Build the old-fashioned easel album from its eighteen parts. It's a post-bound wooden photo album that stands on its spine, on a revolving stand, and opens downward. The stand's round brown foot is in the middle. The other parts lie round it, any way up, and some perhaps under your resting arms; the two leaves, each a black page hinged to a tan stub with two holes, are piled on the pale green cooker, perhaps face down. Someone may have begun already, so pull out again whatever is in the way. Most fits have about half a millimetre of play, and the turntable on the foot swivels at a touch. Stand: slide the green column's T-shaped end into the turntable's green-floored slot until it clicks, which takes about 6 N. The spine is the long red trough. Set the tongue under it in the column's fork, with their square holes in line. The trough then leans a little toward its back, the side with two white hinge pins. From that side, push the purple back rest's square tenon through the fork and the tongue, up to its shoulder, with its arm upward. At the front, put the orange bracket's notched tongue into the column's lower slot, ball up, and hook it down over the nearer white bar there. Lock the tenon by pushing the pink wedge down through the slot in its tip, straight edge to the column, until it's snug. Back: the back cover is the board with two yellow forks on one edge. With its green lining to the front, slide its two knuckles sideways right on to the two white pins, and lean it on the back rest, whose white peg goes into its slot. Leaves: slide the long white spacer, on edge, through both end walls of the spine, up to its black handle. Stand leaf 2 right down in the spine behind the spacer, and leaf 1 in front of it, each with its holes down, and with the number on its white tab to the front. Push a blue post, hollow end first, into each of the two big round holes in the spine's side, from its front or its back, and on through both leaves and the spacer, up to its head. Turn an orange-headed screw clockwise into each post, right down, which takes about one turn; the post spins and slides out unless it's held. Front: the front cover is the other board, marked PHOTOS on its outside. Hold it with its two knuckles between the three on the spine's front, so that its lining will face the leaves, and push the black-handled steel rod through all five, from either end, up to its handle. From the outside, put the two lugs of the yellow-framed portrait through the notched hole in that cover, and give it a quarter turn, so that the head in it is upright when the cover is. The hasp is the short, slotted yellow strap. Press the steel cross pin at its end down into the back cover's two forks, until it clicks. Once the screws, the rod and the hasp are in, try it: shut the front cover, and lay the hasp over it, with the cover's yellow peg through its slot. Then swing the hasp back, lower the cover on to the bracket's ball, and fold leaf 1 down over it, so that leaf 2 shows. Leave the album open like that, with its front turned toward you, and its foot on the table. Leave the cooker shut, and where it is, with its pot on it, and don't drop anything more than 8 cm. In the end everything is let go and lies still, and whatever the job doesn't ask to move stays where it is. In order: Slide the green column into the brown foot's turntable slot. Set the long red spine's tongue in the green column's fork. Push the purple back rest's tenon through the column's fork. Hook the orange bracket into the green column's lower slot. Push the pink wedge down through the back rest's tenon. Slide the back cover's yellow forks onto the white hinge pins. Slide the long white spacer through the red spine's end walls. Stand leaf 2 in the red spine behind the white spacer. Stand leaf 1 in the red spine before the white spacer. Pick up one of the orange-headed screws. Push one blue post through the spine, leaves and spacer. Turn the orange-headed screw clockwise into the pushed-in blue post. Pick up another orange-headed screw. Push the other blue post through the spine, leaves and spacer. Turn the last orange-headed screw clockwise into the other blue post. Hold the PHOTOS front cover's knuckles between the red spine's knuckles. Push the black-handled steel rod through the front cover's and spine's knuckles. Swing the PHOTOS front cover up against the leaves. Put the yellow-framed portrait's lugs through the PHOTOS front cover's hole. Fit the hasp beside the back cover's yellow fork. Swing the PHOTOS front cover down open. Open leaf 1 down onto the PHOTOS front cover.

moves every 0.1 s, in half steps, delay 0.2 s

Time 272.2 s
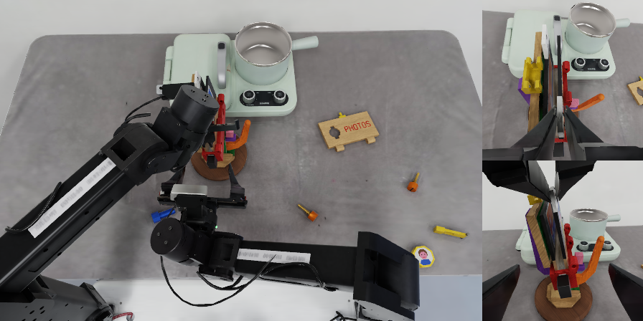C565 R482666324504516599600501496090 L481650344513567573599483498005

L500506500
L502506499
L502506499
L500506500
L500506500
L502506499
L502506499
L500506500
L502506499
L500502500498500501521
L499496498500500500521
L499498498500500500512
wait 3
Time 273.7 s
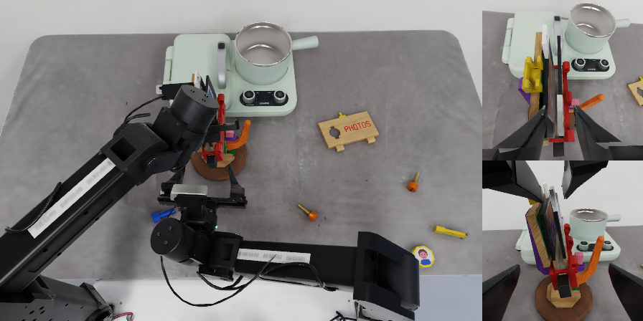C565 R482666324504516599600501496090 L481650344513567573599483498025

hold
R501480489498494501500 L500500500498500501519
R503460478496488501500 L500500500498500501519
R507434460492478499500 L500500500500500500510
R510422447488470497500
R526416439485466497500
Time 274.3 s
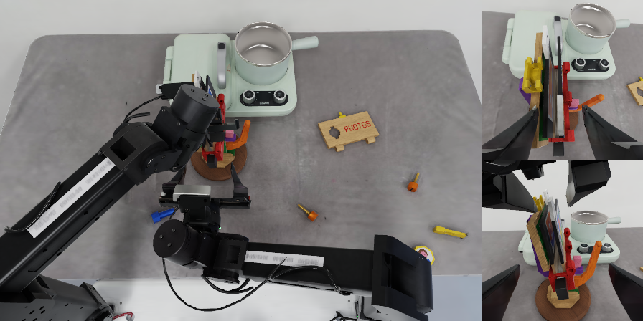C565 R484656319496519598600501504090 L481650344513567573599484498043

R540420434484466495500
R557432433484466492500
R570444434484466492500
R575458443484468492500 L497482482
R575468450484472492500 L493464465
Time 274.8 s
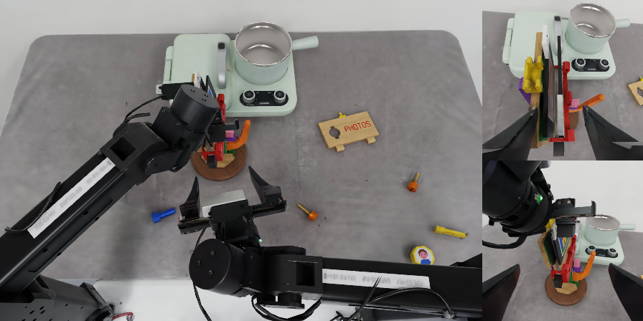C565 R495638305473529592596502528090 L481650344513567573599484498043

R565482460487476493500 L503456455496510505500
R558490468488480494500 L515460453491518512500
R542496476491486495500 L545500470484542525500
R531498481492490496500 L571538488477562533500
R516500488496494498500 L584562494477574535500
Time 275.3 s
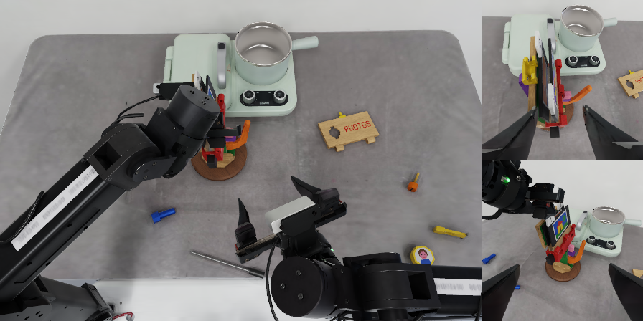C565 R511632296460539583590502543090 L485641336518570570598488486043

R505500494 L585564490479578531500
L583562484483580523500
L581566481483582521500
L580568476485584517500
L578572473485586514500
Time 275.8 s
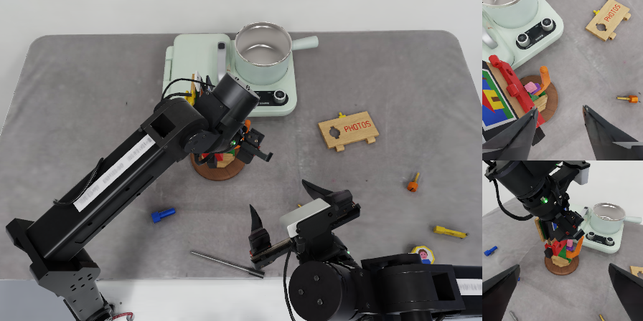C565 R513632295459540582589501545090 L505657335533585542575503434043

L575576470486586505500
L573580467486586501500
L573580464488586494500
L568582460489586489500
L567584456490584480500
